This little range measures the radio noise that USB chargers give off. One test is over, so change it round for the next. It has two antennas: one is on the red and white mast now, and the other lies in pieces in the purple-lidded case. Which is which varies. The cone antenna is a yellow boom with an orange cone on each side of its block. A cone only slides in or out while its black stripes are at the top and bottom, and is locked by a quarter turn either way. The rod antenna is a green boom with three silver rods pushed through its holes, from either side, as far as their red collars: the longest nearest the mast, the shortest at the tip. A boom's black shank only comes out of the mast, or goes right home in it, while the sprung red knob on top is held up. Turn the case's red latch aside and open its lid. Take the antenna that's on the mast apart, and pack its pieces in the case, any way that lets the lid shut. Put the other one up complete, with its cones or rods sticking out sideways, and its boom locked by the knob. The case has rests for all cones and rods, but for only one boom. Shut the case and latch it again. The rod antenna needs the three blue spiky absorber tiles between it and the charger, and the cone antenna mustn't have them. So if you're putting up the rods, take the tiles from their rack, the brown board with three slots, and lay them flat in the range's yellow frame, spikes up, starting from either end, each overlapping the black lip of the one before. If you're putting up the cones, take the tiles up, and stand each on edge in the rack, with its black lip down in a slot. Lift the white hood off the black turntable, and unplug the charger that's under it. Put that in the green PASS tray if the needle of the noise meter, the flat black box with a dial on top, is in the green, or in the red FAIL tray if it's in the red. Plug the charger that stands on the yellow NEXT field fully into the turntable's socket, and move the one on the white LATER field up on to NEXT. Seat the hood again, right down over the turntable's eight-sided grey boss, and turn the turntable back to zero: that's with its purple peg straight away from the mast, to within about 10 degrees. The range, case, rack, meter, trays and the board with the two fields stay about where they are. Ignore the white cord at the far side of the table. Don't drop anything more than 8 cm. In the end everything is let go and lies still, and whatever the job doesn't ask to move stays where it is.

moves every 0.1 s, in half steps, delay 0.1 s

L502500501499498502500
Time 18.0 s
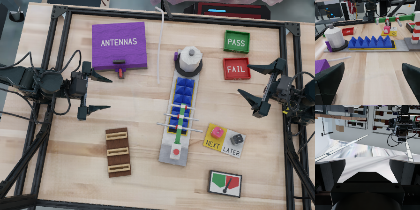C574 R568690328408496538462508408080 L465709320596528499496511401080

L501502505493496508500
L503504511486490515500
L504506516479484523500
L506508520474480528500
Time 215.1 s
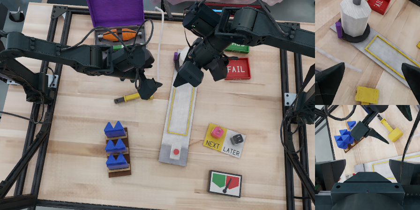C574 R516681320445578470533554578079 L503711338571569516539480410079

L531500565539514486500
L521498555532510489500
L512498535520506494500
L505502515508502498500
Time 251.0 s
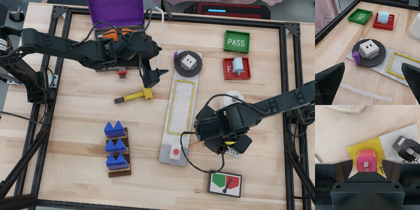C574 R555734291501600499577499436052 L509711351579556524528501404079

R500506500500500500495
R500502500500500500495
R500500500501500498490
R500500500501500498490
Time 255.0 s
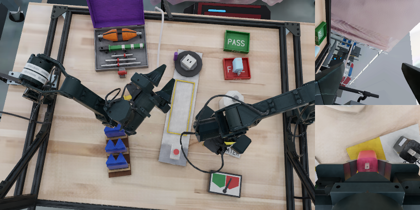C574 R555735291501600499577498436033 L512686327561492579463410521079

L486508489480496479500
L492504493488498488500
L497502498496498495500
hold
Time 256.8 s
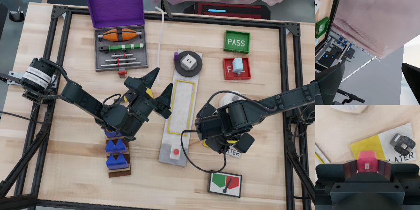C574 R554727291500600497575498434033 L510687325558494581450418529079

R438464514457546525500
R426446526450552533500
R420428540445554537500
R423412554443550540500
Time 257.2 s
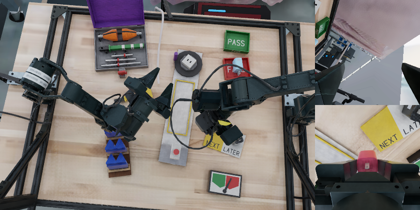C574 R544722294481595475555490417033 L510687325558494581450418529079

R433402565446544542500
R452402569453536539500
R469410563462528536500
R482426550472520527500
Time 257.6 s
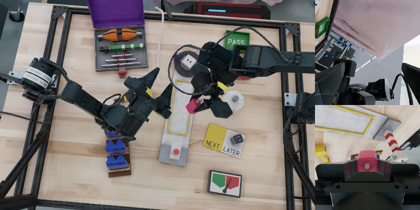C574 R529702308442568455531467411033 L510687325558494581450418529079

R491454530482510517500
R497480512493502508500
R502496501
hold
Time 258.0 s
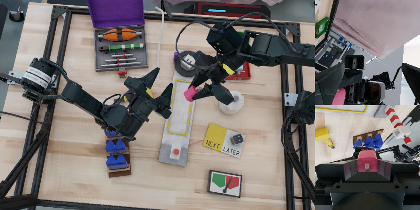C574 R527694313432556453528461412033 L510687325558494581450418529079

hold
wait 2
R489494510498502503500
R465480530490508513500
R444464555479512523500
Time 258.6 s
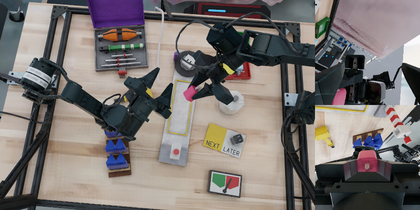C574 R527693314432556453529461412033 L510687325558494581450418529079

R439458571476512528500
R450462571480508525500
R471474548488504516500
R488490521494500506500
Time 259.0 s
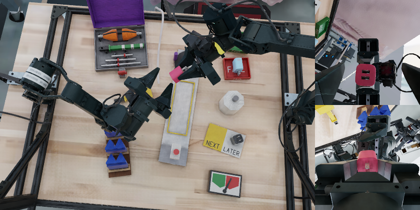C574 R515686327419535452529453416033 L510687325558494581450418529079

R496498502
hold
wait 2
L500500500500500500491
L501500498500502500491
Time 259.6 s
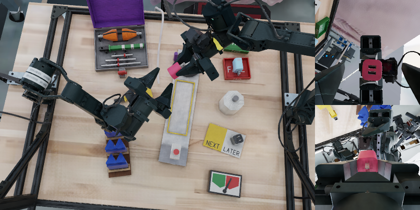C574 R514685329419533452530452417033 L510687325558494581450418529078

L500500500500500500482
L500500500500500500482
L500498500500500500486
L500500500500500500494
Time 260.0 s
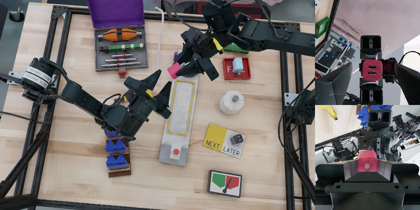C574 R514685329419533452530452417033 L510687325558494581450418530058

hold
hold
hold
hold
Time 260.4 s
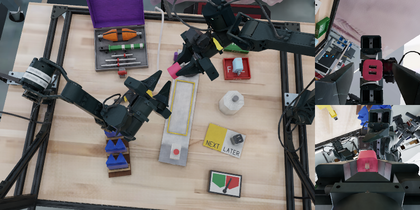C574 R514685329419533452530452417033 L510687325558494581450418529053

L507496504
L512494507
L515492507
L513492506
L510492506
